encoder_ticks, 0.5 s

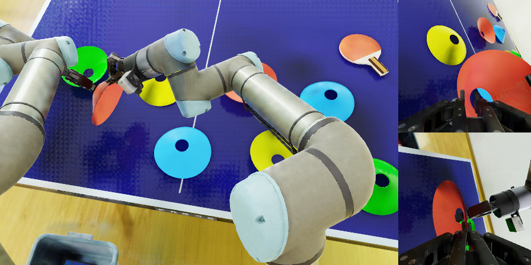R joints 116 -59 84 -153 -55 66, 574 303 253, 19 75 -64, 35 56 75, 3. L joints 100 -62 85 -98 -131 -128, 600 374 169, -8 -68 -73, -55 -58 60, 18. Camera -3 24 1023, 47 3 -88, 1 -100 -3
3371,1377,3005,307,1424,2795,3,3191,1341,3012,935,560,592,18

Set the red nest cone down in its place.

3367,1388,2993,330,1443,2870,0,3208,1339,2968,993,565,613,18
